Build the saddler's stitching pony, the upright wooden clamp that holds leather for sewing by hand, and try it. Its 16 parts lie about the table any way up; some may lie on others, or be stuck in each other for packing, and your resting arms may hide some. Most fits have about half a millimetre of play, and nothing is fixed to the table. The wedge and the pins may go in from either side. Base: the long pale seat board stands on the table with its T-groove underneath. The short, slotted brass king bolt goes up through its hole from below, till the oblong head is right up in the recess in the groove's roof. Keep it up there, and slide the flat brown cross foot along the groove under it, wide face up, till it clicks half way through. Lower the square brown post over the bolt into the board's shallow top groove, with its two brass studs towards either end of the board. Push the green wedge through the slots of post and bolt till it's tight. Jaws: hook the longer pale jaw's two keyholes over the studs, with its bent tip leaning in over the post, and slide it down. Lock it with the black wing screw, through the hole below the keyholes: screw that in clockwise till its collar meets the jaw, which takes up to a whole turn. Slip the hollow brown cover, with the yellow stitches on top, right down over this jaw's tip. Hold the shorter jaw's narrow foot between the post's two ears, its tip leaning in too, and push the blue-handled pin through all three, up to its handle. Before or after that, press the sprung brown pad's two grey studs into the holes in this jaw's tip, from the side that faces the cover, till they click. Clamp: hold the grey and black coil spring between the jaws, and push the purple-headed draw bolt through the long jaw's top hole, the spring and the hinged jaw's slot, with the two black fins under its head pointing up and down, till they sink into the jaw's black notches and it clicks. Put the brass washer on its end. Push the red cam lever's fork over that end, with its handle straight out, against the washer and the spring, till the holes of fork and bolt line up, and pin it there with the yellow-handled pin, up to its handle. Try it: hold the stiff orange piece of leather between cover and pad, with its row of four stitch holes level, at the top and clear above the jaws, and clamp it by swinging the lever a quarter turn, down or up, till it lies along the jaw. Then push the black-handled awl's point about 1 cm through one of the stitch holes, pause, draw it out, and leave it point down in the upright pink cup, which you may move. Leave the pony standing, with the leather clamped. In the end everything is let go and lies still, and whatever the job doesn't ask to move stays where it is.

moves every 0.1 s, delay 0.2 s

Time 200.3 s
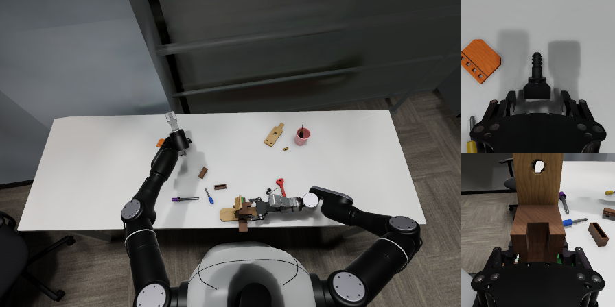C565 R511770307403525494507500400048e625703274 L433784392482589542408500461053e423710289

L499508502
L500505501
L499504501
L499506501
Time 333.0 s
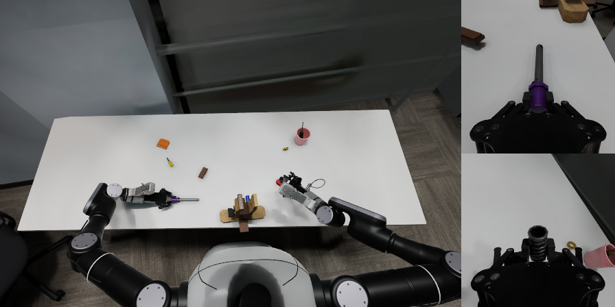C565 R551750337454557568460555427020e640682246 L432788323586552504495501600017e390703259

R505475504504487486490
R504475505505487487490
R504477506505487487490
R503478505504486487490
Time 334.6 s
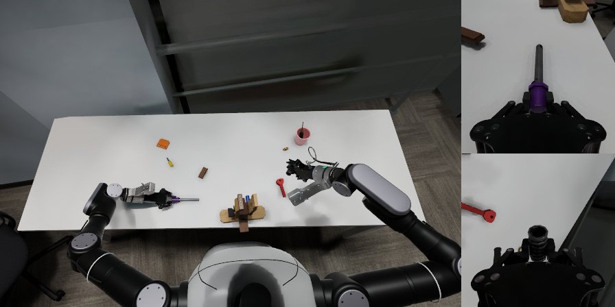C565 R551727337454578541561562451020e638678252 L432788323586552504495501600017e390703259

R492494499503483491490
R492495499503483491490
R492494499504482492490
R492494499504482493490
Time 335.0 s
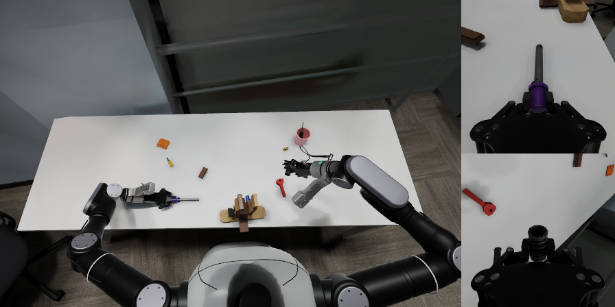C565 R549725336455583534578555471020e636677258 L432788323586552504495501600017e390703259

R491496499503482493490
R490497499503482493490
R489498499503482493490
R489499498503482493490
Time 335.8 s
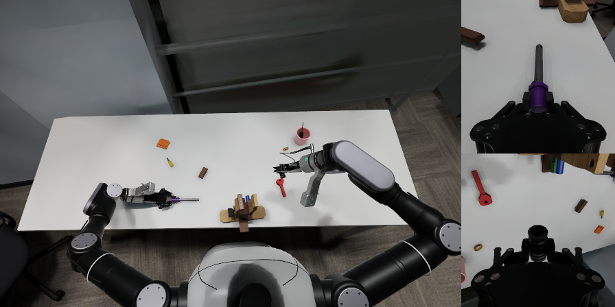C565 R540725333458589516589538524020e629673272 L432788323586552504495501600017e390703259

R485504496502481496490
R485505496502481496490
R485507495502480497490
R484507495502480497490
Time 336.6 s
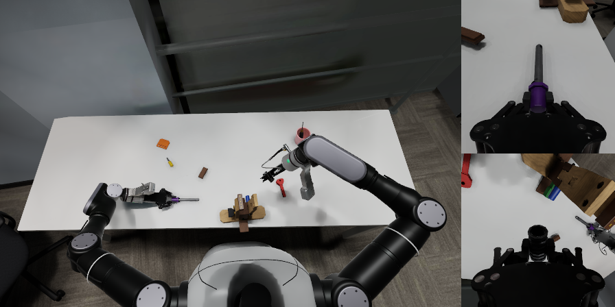C565 R528730329460592500566529569020e618668284 L432788323586552504495501600017e390703259

R486515492501477497490e478485515
R484514493501479498490
R483514493500481499490
R481514492500481500490
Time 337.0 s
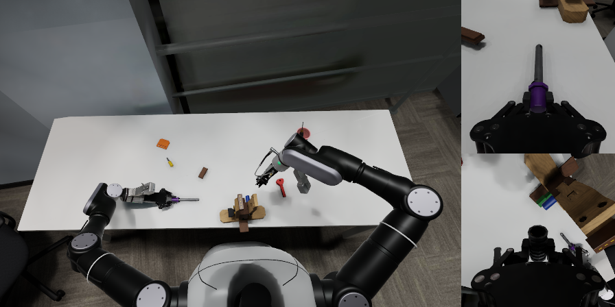C565 R523735327465593492546525585020e611661288 L432788323586552504495501600017e390703259

R481515492500480501490e476487512
R482516492500480501490e473482511
R487516495501481500490
R487516494501482501490
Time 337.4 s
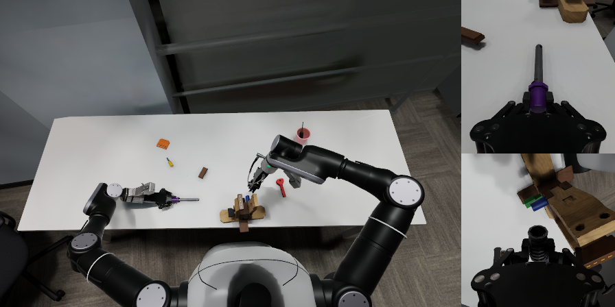C565 R514741323467593481515525596020e602660294 L432788323586552504495501600017e390703259

R492510496500489500490
R493510496499492500490
R491510497500491501490
R491511496499491500490
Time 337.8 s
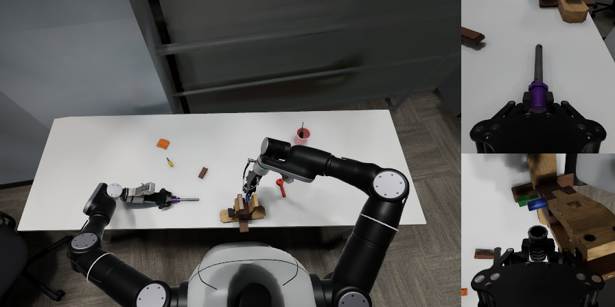C565 R510745322469592477500524597020e595659297 L432788323586552504495501600017e390703259

R493509497499492500490
R496506499500495500490
R499503496
R500502494
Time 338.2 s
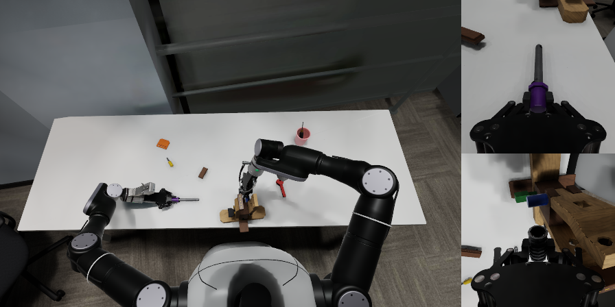C565 R507749320471592473489525596020e591659299 L432788323586552504495501600017e390703259

R500502492
R499501492
R499500492
R500500495
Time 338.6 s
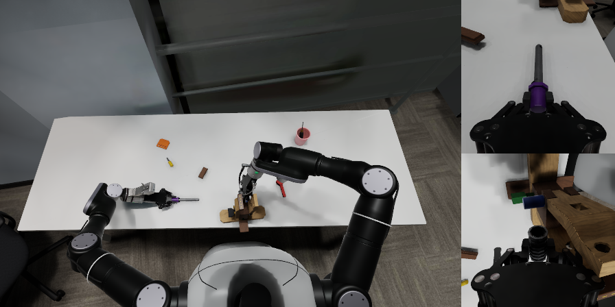C565 R507749318471592473489524596020e592660299 L432788323586552504495501600017e390703259

hold
hold
hold
L502483498
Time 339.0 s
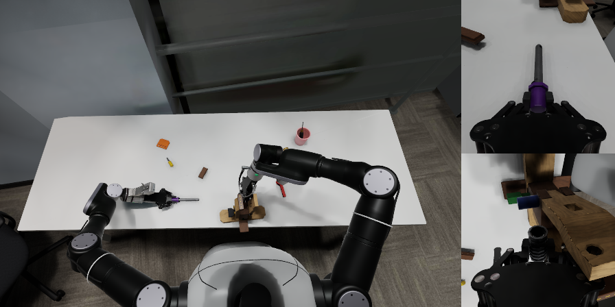C565 R507749317471592473489525596020e592660299 L432788323586552504495501600017e389702258

L504466496
L518458489502498499490
L532461481502497498490
L540463473502498498490
L540463474502498498490
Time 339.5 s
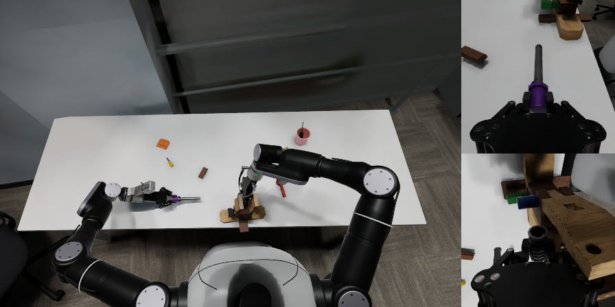C565 R507749317471592473489525596020e592660299 L439775319586551506492501600017e385695249

L540462475502498498490
L540462476502498498490
L538466478502499498490
L535470480502499498490
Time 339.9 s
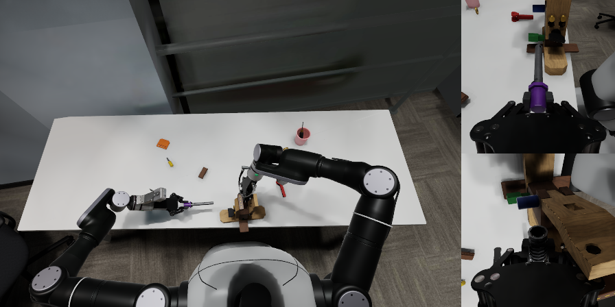C565 R507749317471592473489525596020e592660299 L455761309586550510489499599017e381690234

L529476484502498498490
L525480486
L517489492
L511495497
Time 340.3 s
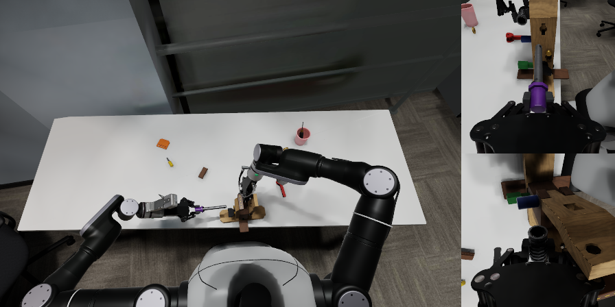C565 R507749317471592473489525596020e592660299 L468752303587548513486498599017e380689227

L507498500
L508498500
L509498500
L506498500
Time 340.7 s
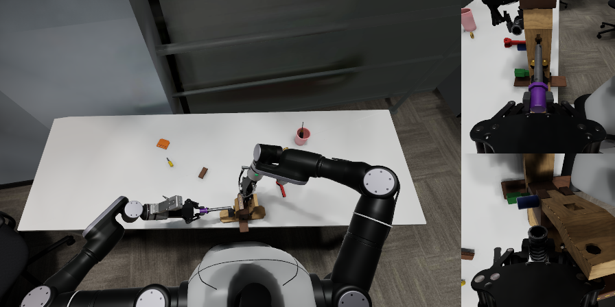C565 R507749317471592473489525596020e592660299 L471750302587548513486498599017e380689226

L503499499
hold
hold
L502498500
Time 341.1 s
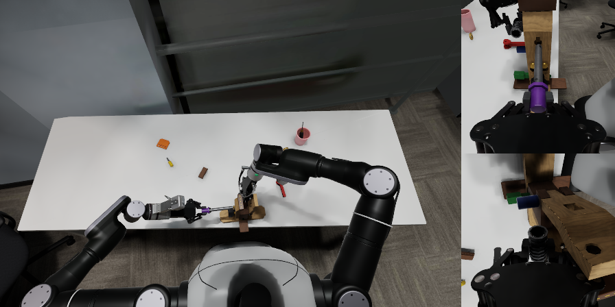C565 R507749317471592473489525596020e592660299 L473750302587548513486498599017e380689227

L504498499
L505498500
L506499500
L506499500
L506499500
L506499500
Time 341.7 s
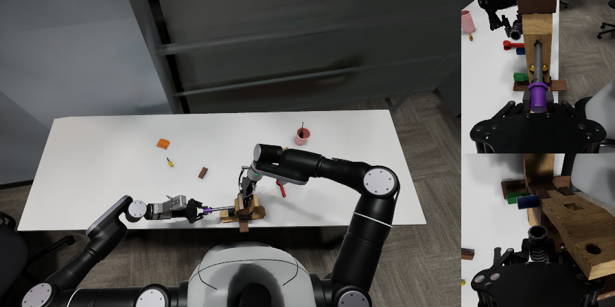C565 R507749317471592473489525596020e592660299 L475750303587548513486497599017e380689228

L506499500
L504499499
L502500499
hold
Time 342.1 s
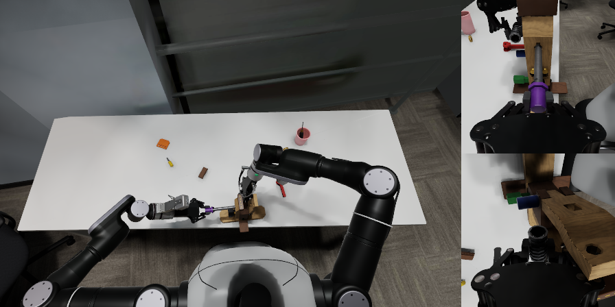C565 R507749317471592473489525596020e592660299 L476750303587548513486497599017e380689229

hold
R499500499
R499500498
R499500495
R500501494
R500501493
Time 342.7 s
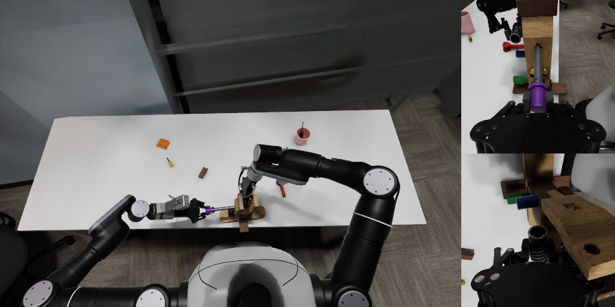C565 R507749316471592473489524596020e593660299 L476750303587548513486497599017e380689229

R500502493
R500502493
R500502492
R500501492
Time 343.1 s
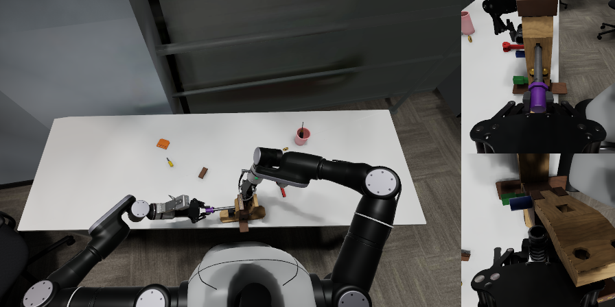C565 R507750313471592473489524596020e594660298 L476750303587548513486497599017e380689229

R500501492
R500501493
R500502493
R500502492
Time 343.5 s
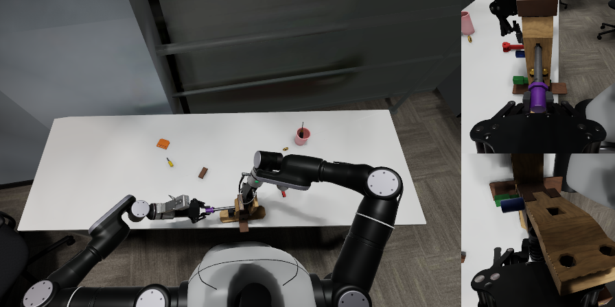C565 R507751310471592473489524596020e595661298 L476750303587548513486497599017e380689229

R500502492
R500502492
R500502493
R500501493
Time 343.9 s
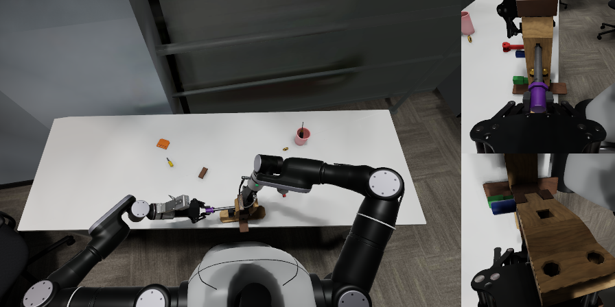C565 R507752307471592473489524596020e596661298 L476750303587548513486497599017e380689229

R500500495
R500500498
hold
hold
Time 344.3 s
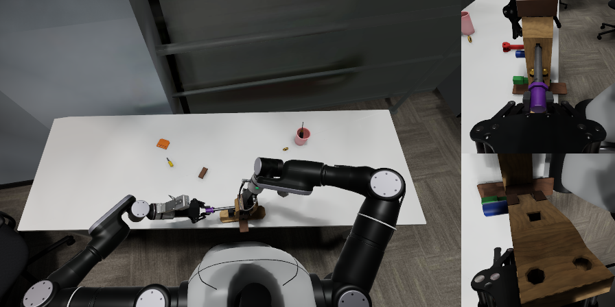C565 R508752306471592473489525596020e596661298 L476750303587548513486497599017e380689228

hold
L501500500505500501490
L502500501510500501490
L502500500502500500490
L503500499492500499490
L503500501488500499490
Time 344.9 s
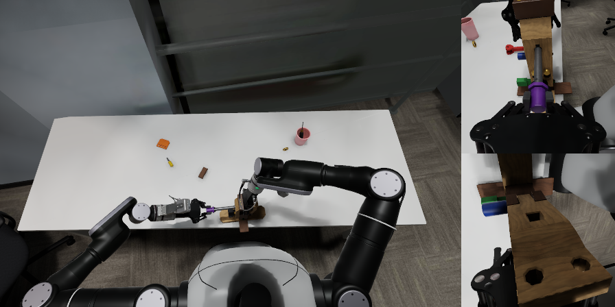C565 R508752306471592473489525596020e596661298 L477750302587547516487491599017e380689229

L503499502488500499490
L502500502499500501490
L502500502509500502490
L502500500512500501490
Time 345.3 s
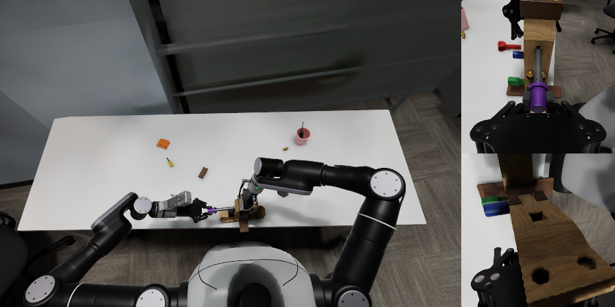C565 R508752306471592473489525596020e596661298 L478750303587548510486503599017e381689231

L503500500511500501490
L503500499501500500490
L500500500500500500490
L500500500500500500490
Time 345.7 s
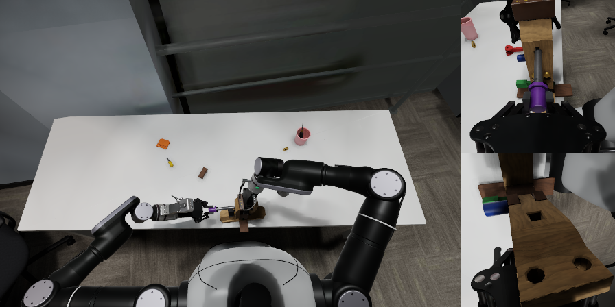C565 R508752306471592473489525596020e596661298 L479750303586548516487491599017e380689229

hold
hold
hold
hold
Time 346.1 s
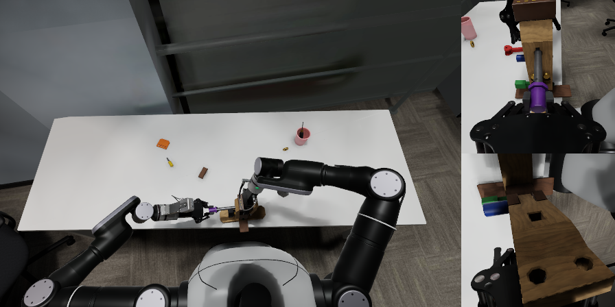C565 R508752306471592473489525596020e596661298 L479750303586548516487492599017e380689230

L501500500
R500499500 L502501500500499500490
L503501500497499499490
L504500500494499499490
L503500500493500499490
L503500501493501500490
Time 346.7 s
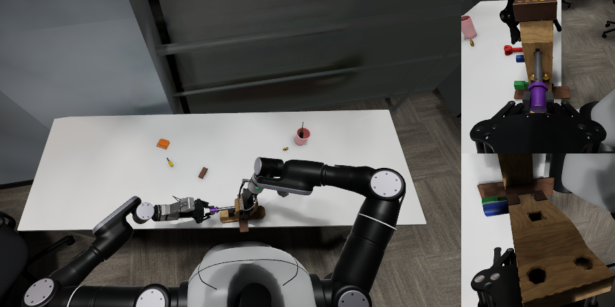C565 R508752306471592473489525596020e596661298 L481750303587548515485496599017e381689231

L503500501499500500490
L503500501505500501490
L503500501507500501490
L503500501507500501490
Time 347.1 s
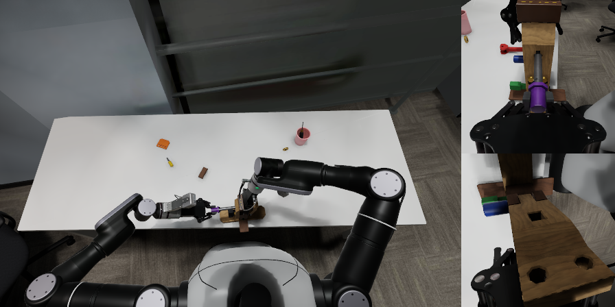C565 R508752306471592473489525596020e596661298 L482750303587548514485497599017e381690232

L502500500501500500490
L502500500495500499490
L503500501493500499490
L504500501494500500490
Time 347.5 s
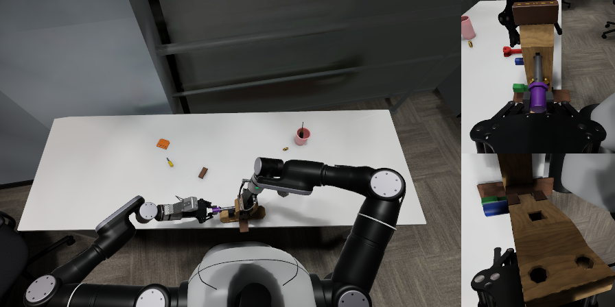C565 R508752306471592473489525596020e596661298 L483750303587548515485497599017e381690232

L504500501500500500490
R500500500 L500500500500500500490
L500500500500500500490
hold
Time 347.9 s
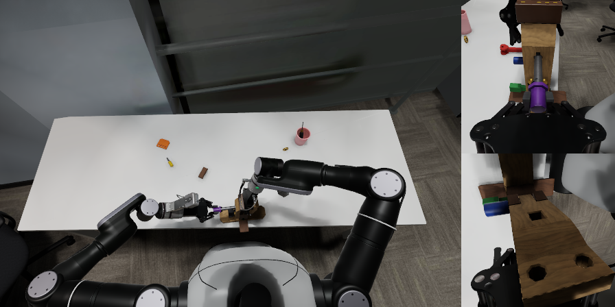C565 R508752306472592473489525596020e596661298 L484750303587548513485501599017e381690234

hold
hold
R501500501500500500514
R501500501500500499509
R501500501500500499507
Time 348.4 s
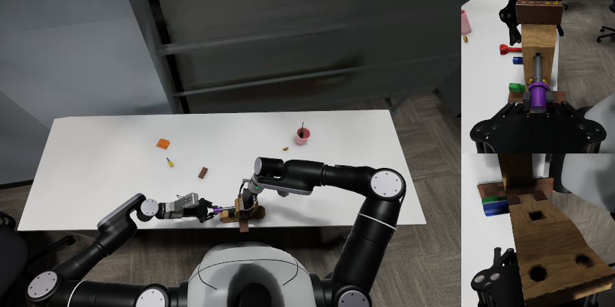C565 R508751306471592473489525596024e596661298 L484750303587548513485501599017e381690234

hold
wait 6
R505483504
R511465509
R518451514
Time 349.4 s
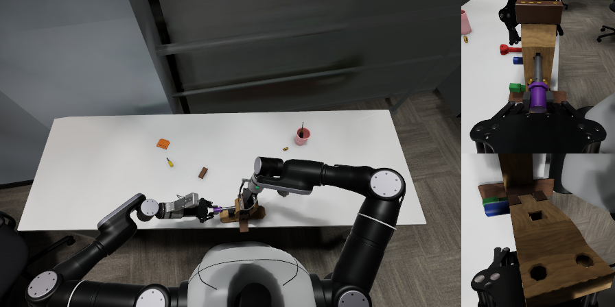C565 R509750306473592472489526596029e597659296 L484750303587548513485501599017e381690234

R523447513
R532450508500502502535
R538454503499503503535
R542458500497506506524
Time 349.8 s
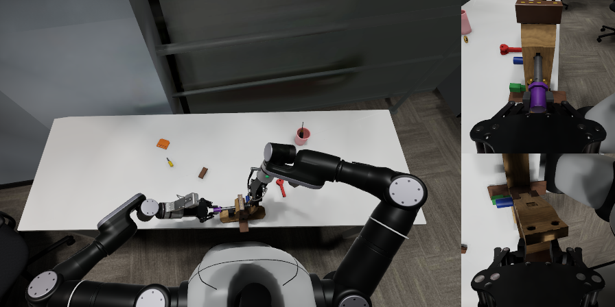C565 R518730310472592472489526596039e605651288 L484750303587548513485501599017e381690234

R543459498495508508506
R539467498493510510500e532501464
R533473499491512511500e527505468
R526482499490514510500
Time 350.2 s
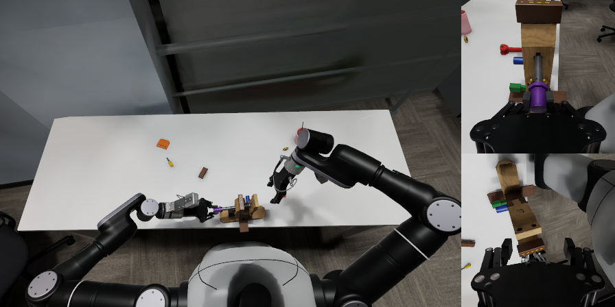C565 R535714309460586468496533594063e618650275 L484750303587548513485501599017e381690234

R520488500490515510500
R515494498489515509500
R513498499488515508500
R509501499488515508500
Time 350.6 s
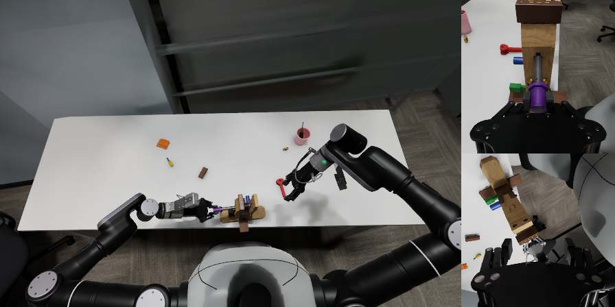C565 R544708309442574466509548587063e627654266 L484750303587548513485501599017e381690234

R507503500488516507500
R505506499487515506500
R503507499487515505500
R502509499487515504500e510523489
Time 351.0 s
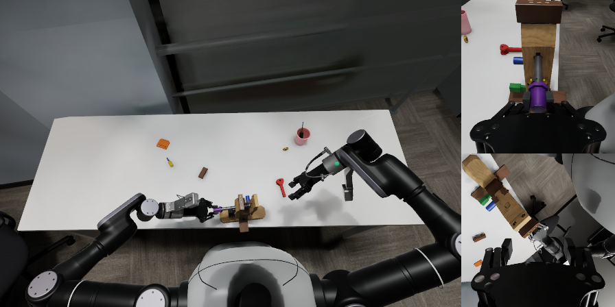C565 R547709309427560468523566572063e633662260 L484750303587548513485501599017e381690234

R501510498487514504500e509523489
R499510498486514503500
R499511499486514502500
R499511499486513502500
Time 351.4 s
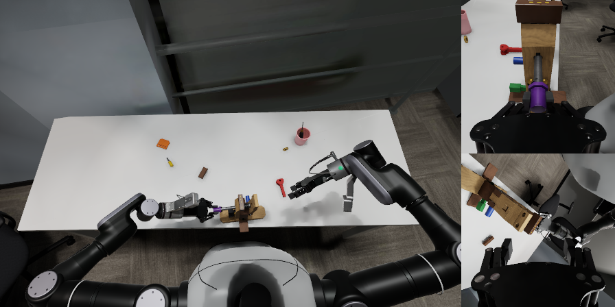C565 R547712309419552473532578554063e636668256 L484750303587548513485501599017e381690234

R499513499485513501500
R497515499484513501500
R497515498484512500500
R497516498484511499500
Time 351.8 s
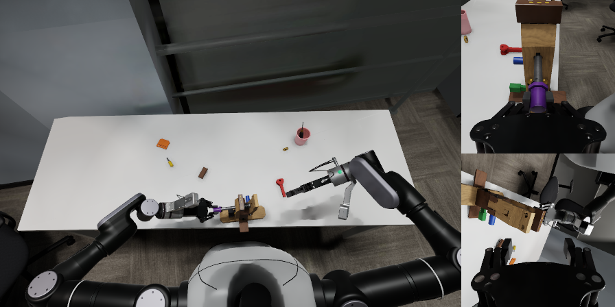C565 R546718309413545480539588525063e637671253 L484750303587548513485501599017e381690234

R496515499484511499500
R495516499483511499500
R495517499483511499500
R494519499483510499500
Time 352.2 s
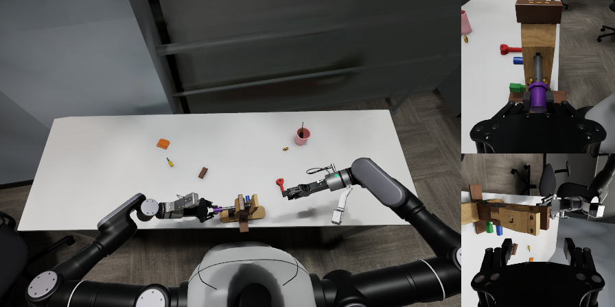C565 R544723309411542484543590497063e637670253 L484750303587548513485501599017e381690234

R494519498482509499500
R493519498481508499500
R493519499481508499500
R493521499481508499500
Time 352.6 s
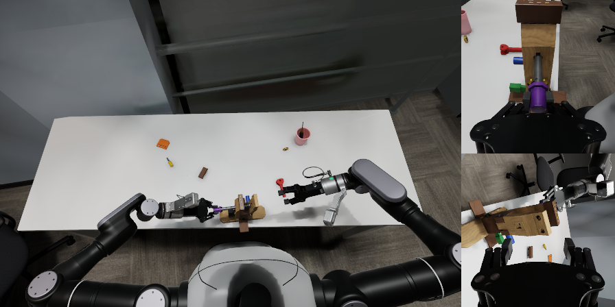C565 R541730308409539485541585468063e637671255 L484750303587548513485501599017e381690234

R493521499481508499500
R492521499481507500500
R492521499481506500500
R492523498480506500500
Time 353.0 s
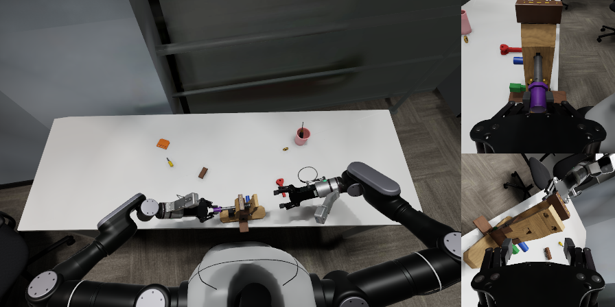C565 R538736309407535486537575446063e635671260 L484750303587548513485501599017e381690234

R491523498480505501500e493510519
R491524498480505501500e492513520
R490523499481505502500
R489523499481504503500
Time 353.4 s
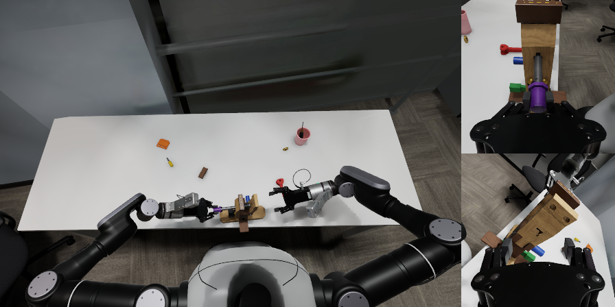C565 R534745309406529484530555422063e630673270 L484750303587548513485501599017e381690234

R490524498480504503500
R490525497480504504500e491526516
R490524497480503504500e494533511
R489522499480504506500
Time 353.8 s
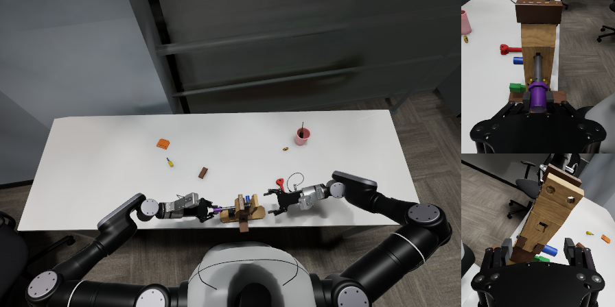C565 R529753308403519483522532408063e625680279 L484750303587548513485501599017e381690234

R488521499481504507500
R488523498482503507500
R489523498485503506500e493538501
R492517498490502505500e500534492
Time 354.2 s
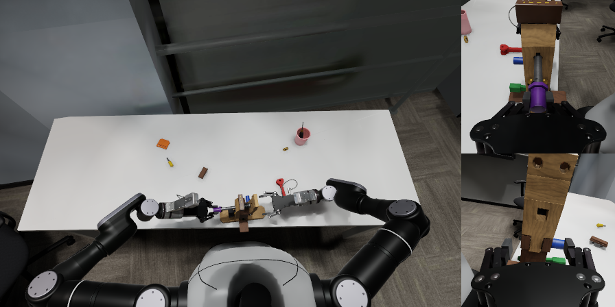C565 R524761308401506485516508402063e621691282 L484750303587548513485501599017e381690234

R493510501494503503500
R492509500497501501500
R491507499
R493505500e500513495
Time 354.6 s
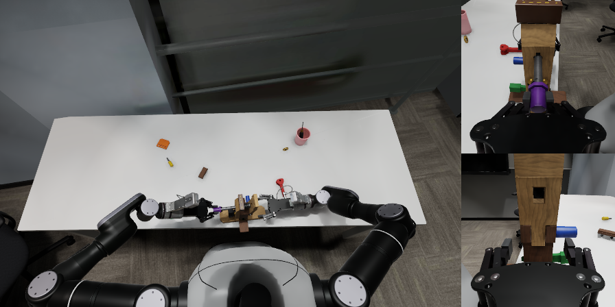C565 R522765308401502487513501401063e620699282 L484750303587548513485501599017e381690234

R494504500499501501500e502514492
R495504501
R495505499
R494504500
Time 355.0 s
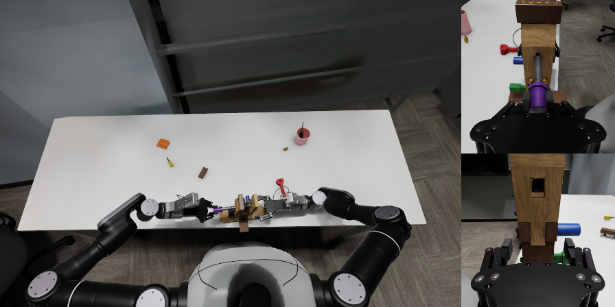C565 R519767308401501487513500401063e619703282 L484750303587548513485501599017e381690234

R497502500
Re501506497
Re502505496
hold
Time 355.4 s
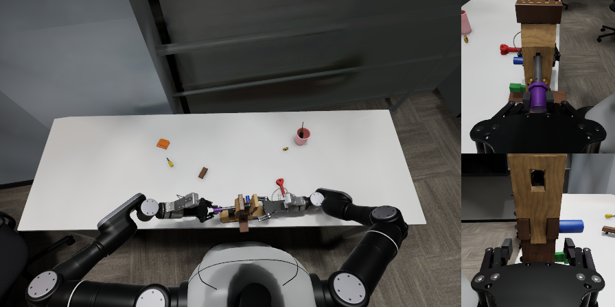C565 R518768308401501487513500401063e618704282 L484750303587548513485501599017e381690234

hold
hold
R495503500499500501500
R490505499
R490505498
